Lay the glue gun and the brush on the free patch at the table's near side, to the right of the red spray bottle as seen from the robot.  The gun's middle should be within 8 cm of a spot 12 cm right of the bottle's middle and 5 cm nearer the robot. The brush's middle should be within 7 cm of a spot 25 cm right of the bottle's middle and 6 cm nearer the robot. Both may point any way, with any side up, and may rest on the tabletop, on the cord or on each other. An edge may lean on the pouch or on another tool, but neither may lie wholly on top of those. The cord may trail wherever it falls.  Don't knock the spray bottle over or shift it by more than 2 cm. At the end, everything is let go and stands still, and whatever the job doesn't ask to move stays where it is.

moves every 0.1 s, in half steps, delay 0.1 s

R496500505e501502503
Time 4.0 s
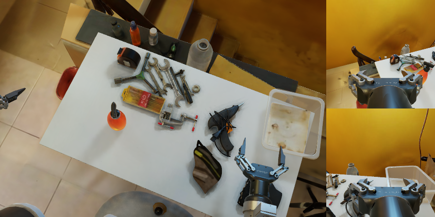C574 R577742297522524594597502477103e540724138 L406705332555555563575501433102e360678196

R486502518501494503500e504510514
R469506536503488503500e508522528
R456510553505484504500e512532542
R436508570506478506500e518540556
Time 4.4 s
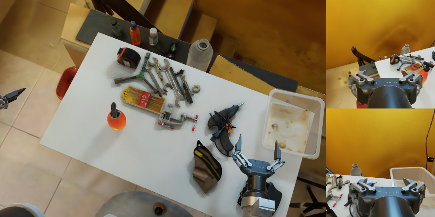C574 R572743302516523596598504483103e542727142 L406705332555555563575501433102e360678196

R420504586506472506500e523546573
R406500596507466504500e526548588
R391494603509462505500e531548600
R378490606508458502500e537542613
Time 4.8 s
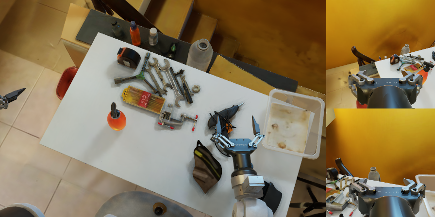C574 R554743320493518598600508505103e547735157 L406705332555555563575501433102e360678196

R366484602507452498500e542536625
R359478597508450496500e544526636
R358476589507448492500e548514646
R358478576504444487500e550500651
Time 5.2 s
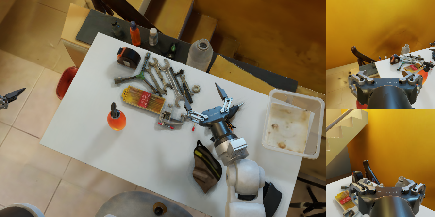C574 R525739339459513590591506540103e555741183 L406705332555555563575501433102e360678196

R368480565502446482500e551484655
R382484554499446477500e551468655
R397490540498448474500e550452653
R424496534495452469500e549436646
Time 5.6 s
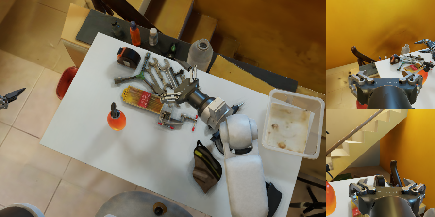C574 R500735349431519570571496570103e564739210 L406705332555555563575501433102e360678196

R449504528493456464500e546422639
R477500526493460462500e542410631
R503500524492466460500e538400617
R527498526490472459500e531394605
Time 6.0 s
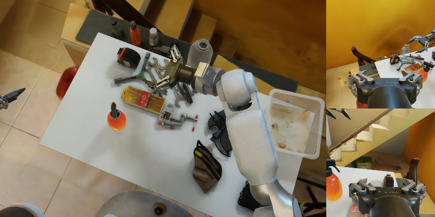C574 R488735354419543540538486591103e574722240 L406705332555555563575501433102e360678196

R546490525488478460500e525390592
R560484528490486461500e522390576
R569476527491490463500e518394562
R570470523490492467500e513400552
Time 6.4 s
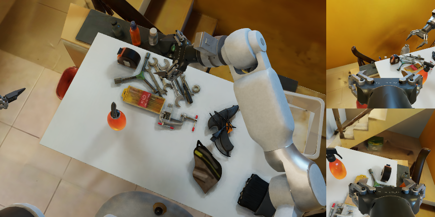C574 R497733358429567523519486597103e580700258 L406705332555555563575501433102e360678196

R570466523490496472500e508410540
R565464519493500475500e505424529
R555468513496502480500e507438519
R539474510496502486500e504454514
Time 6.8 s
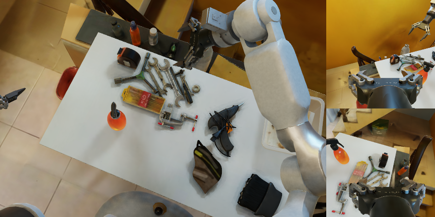C574 R510726361443580517513489598103e581684266 L406705332555555563575501433102e360678196

R525486506496502492500e499472508
R510496503e499490504
hold
hold
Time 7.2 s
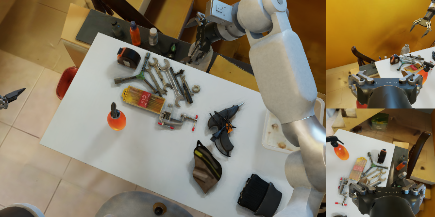C574 R515723362447583516514490599103e582678267 L406705332555555563575501433102e360678196

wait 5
R500502500501498498500e500498500
R499508496504492495500e502492501
R499516491505486491500e506484502
R499524485506480489500e508474502
R502532480507474485500e510466501
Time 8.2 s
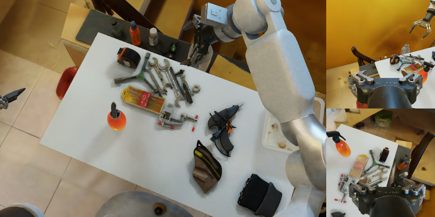C574 R514726361449585514506487599103e582676268 L406705332555555563575501433102e360678196

R511542474507470483500e513460500
R517548468506468483500e513456500
R529556461504468482500e513452498
R538560455501468484500e513448498
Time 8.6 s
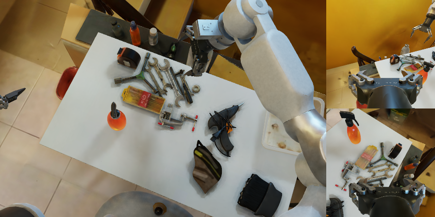C574 R515735355456590507482483597103e584668268 L406705332555555563575501433102e360678196

R550562449497468484500e512444495
R564562445496470486500e512444495
R575558442495474488500e513444492
R583552438490478491500e512444489
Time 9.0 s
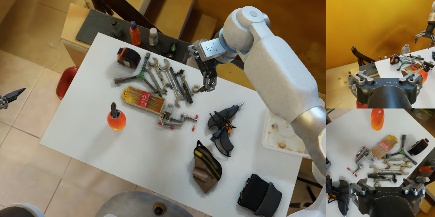C574 R524747344464593497459487590103e586657267 L406705332555555563575501433102e360678196

R585542437490482493500e507446490
R591534441491486495500e510448489
R588526442490490497500e509452486
R582520447492494498500e506458487
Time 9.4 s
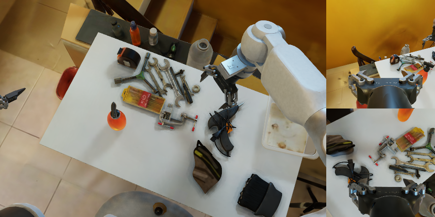C574 R540756331468594486447495585103e588646266 L406705332555555563575501433102e360678196

R570510453492496499500e506464487
R559504460494498500500e505472491
R544502474496500501500e502480492
R526500483e502488494
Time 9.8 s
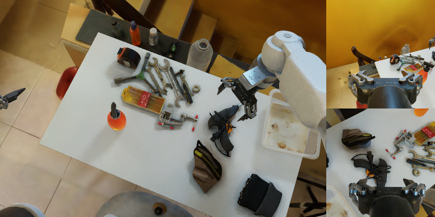C574 R553758323469593480444499583103e588640264 L406705332555555563575501433102e360678196

R511500493e501496498
hold
hold
hold
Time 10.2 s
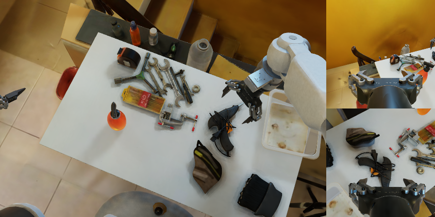C574 R555758321469593479444500583103e588638263 L406705332555555563575501433102e360678196

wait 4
R494510504503500499464
R489520509503502497464
R492534504501502496474
R494538498501500496492e513540500
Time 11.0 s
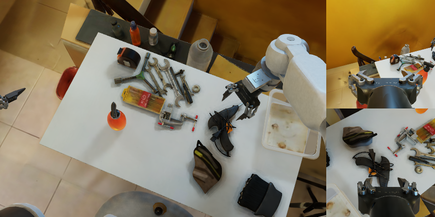C574 R554760323469593482446499584071e589639263 L406705332555555563575501433102e360678196

R501534498e518542495
R491516501
R497514503
R503514505
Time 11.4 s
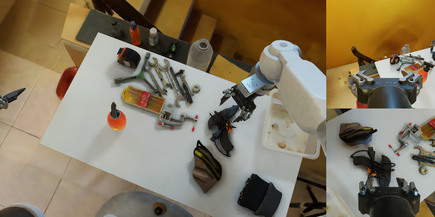C574 R554766322470594481445499584067e590645263 L406705332555555563575501433102e360678196

R501516504e509528497
R499516504e512532495
R497510503
R499510504
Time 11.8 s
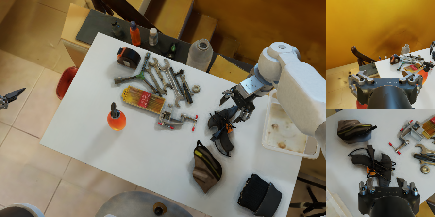C574 R554769322471594481445499584067e592649263 L406705332555555563575501433102e360678196

R501512504
R501510503
R499504502e505516497
R499502504e505514497
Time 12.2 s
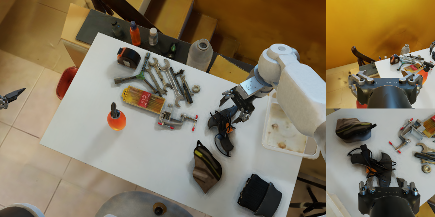C574 R554771322470594482446499584067e592650263 L406705332555555563575501433102e360678196

R499500504
hold
hold
hold
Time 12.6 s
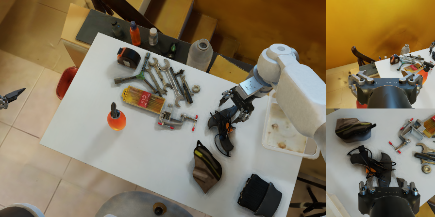C574 R554771322470594482445499584067e593652263 L406705332555555563575501433102e360678196

hold
hold
hold
hold
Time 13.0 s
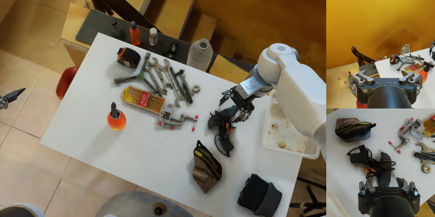C574 R554771322471594482445499584067e593652263 L406705332555555563575501433102e360678196

hold
R500500500500500500460
R500500500500500500460
R500500500500500500460
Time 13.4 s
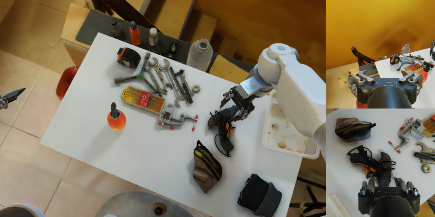C574 R554771322471594482445499584046e593652263 L406705332555555563575501433102e360678196

R497500501500500500464
R497500501500500500465
R497500501500500500465
R497484501
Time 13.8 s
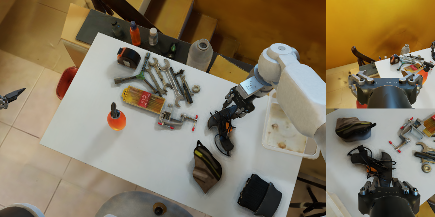C574 R554771322471594482445499584037e593652262 L406705332555555563575501433102e360678196

R497468501
R497442501
R498424499
R497404501499502497490
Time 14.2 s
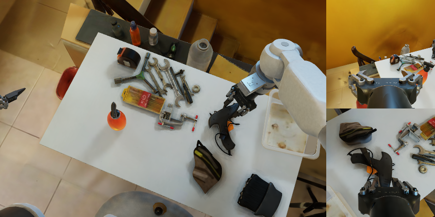C574 R554765322471594481446500584037e593649262 L406705332555555563575501433102e360678196

R497392501499504496490
R489386501499504496490
R484388497499504496490
R451408488499504496490
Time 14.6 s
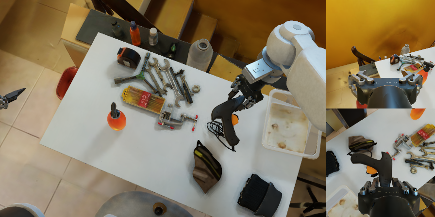C574 R553742322474594481449503586037e594635258 L406705332555555563575501433102e360678196

R425428478
R415460470498500499490e471446499
R421482472500502500490e470458503
R434494470
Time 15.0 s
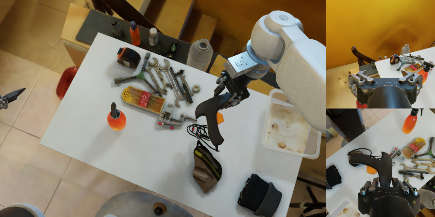C574 R539730319474595482452503588037e591625256 L406705332555555563575501433102e360678196

R461496479
R456498481498500499490
R439498480
R423498473500500500490
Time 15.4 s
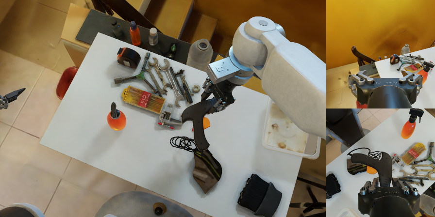C574 R530730315474595482454505589037e588622257 L406705332555555563575501433102e360678196

R452498480
R456498480
R442498479500502500490
R423496473e489510513
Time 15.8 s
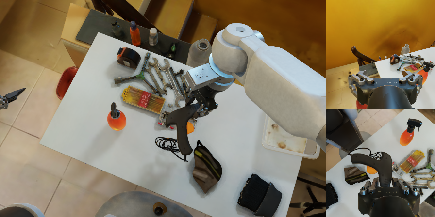C574 R519730312474595483456504590037e584620259 L406705332555555563575501433102e360678196

R452498480499500502490e501518509
R452500480
R442500479499502502490
R425498472501500504490
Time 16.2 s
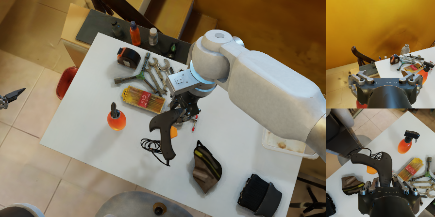C574 R508730309473595484458504591037e583622261 L406705332555555563575501433102e360678196

R452498478e501520511
R456506480499500502490e502530513
R440512478499504504490
R427514472
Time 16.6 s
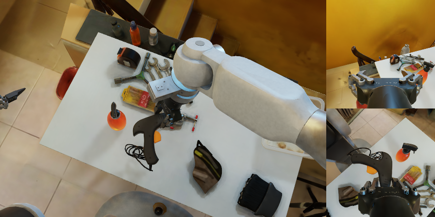C574 R497730306472595485459502591037e581625263 L406705332555555563575501433102e360678196

R454508479
R469528484501500503490e504540514
R470552488503504505490e510558516
R463560478498502506490
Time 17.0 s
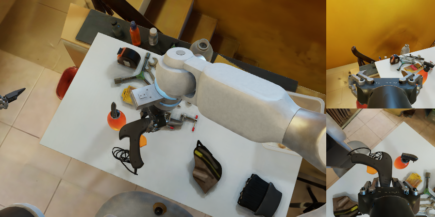C574 R488735303470594487461500592037e579630267 L406705332555555563575501433102e360678196

R482564486499500504490
R494572492
R502576492499502502490
R499544496e511550504
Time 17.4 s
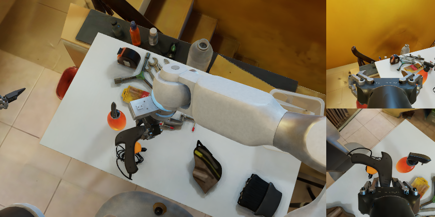C574 R484749302467594487462499592037e579640270 L406705332555555563575501433102e360678196

R500544494e509552505
R494548498
R499554497
R499534496
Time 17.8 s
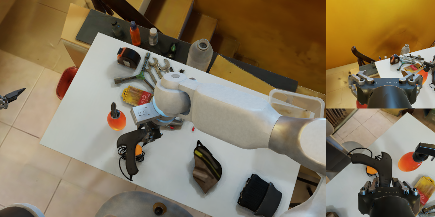C574 R484758301467593488463499593037e580649271 L406705332555555563575501433102e360678196

R499528497
R498526499e504538499
R501528496e507544498
R497518497
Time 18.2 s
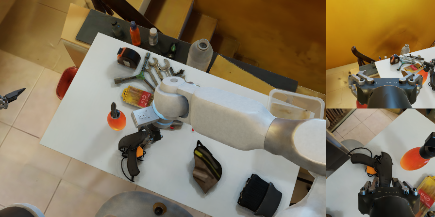C574 R484765301467594488462499592037e579655272 L406705332555555563575501433102e360678196

R498514499
R499508502
R500510500
R501514498e503528497
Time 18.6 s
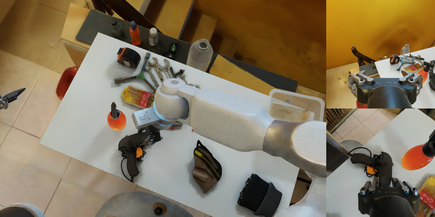C574 R484768301467593488463499593037e580659271 L406705332555555563575501433102e360678196

R499516497e506534496
R497510497
hold
hold
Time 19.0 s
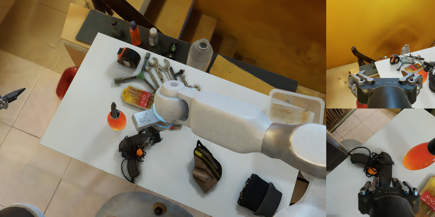C574 R484771301467593487462499593037e580663271 L406705332555555563575501433102e360678196

hold
hold
R499496502500500500540
R499492502500500500540
R500478500500500500540
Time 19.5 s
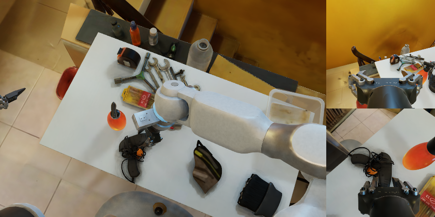C574 R484770301467593487462499593051e580663271 L406705332555555563575501433102e360678196

R501464498500500500540
R501440496499502497528e510474495
R504422495498504493516e508460496
R529418482497512484500
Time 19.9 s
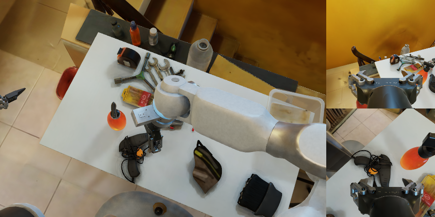C574 R485761301468594487464501593100e582658270 L406705332555555563575501433102e360678196

R559424467496518473500
R569454461497516476500
R564478464498512480500e515432480
R567492461495514482500e495406482
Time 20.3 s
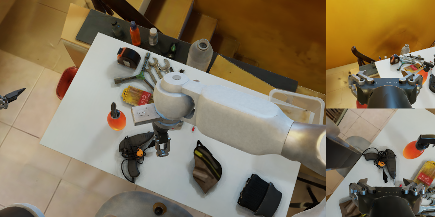C574 R496749296481598488476507597102e585646267 L406705332555555563575501433102e360678196

R550496476500508485500
R552502475501506484500
R560504465497510484500
R572502465498512480500
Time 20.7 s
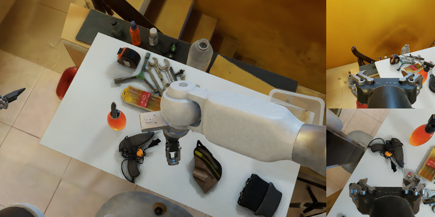C574 R506748290490599488485510598102e584631264 L406705332555555563575501433102e360678196

R550502474499508485500e467426485
R551502472499508485500e469438486
R564502466499512483500
R574502461499512483500
